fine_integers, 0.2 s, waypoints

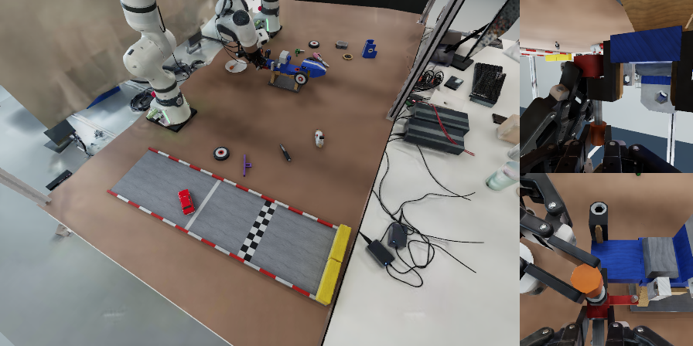R 238 -67 119, -3 48 -88, 100 7 0, 24. L 225 -38 185, 90 -43 -1, 43 90 0, 18. Camera 846 -1128 869, -28 48 -83, 87 49 -2
23811,-6694,11855,-18607,-20046,-4813,2423,22508,-3768,18497,3572,15511,-3468,1818

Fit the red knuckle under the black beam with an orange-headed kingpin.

24029,-6457,12367,-18596,-20045,-4833,0,22641,-3996,16172,3637,15421,-3354,4
